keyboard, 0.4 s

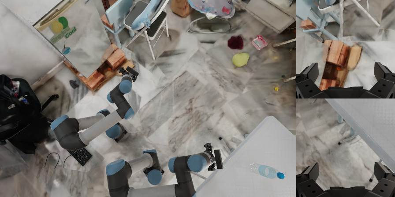R 391 992 -92, 60 80 5, 8 0 -100, 85. L -156 1113 517, -6 71 70, 80 46 -40, 85. Camera 1843, 0 97 26, 100 0 0

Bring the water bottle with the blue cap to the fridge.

R> d73 r57 s33 i1 l10 L> a79 r66 w21 i17 q18 l9
